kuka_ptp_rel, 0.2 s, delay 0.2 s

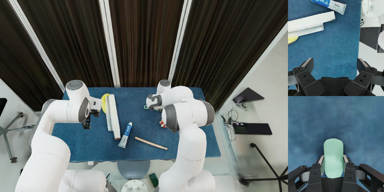R joints 3 30 3 -121 -3 151 59, 572 -189 23, 0 0 -100, -99 11 0, 33. L joints 0 -40 0 -153 1 112 45, 328 252 304, -2 2 -100, -100 1 2, 85. Camera -121 -27 1234, 56 -3 -83, 0 -100 3

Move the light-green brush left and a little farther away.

R: PTP_REL {A1 0.40, A2 -1.68, A3 0.16, A4 0.32, A5 0.17, A6 -1.93, A7 0.36}
R: GRIP(0.0)
